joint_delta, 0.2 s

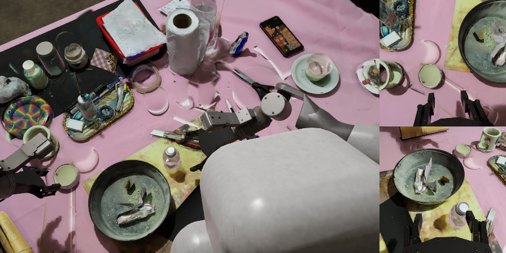R joints 35 37 -63 -89 23 7 51, 332 52 142, -12 86 -50, 99 16 4, 72. L joints 36 67 -29 -103 -15 30 -66, 327 407 154, 27 -37 -89, -82 -58 -1, 45. Camera 5 113 1034, 41 -8 -91, -19 -98 0

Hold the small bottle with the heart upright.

R442487525648542330505500 L500500500500500500500501
